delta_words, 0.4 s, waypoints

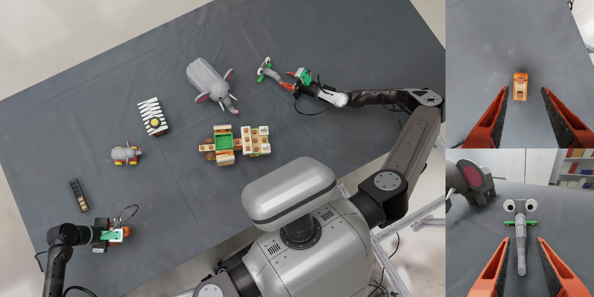R 243 1230 529, -78 36 51, 56 1 83, 42. L -373 1196 -48, 34 94 -2, -1 -2 -100, 50. Camera 1281, 0 98 21, 100 0 0

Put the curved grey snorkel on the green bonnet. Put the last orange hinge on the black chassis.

R right 0 open 1 L right 4 down 15 away 1 tipaway 0 open 1
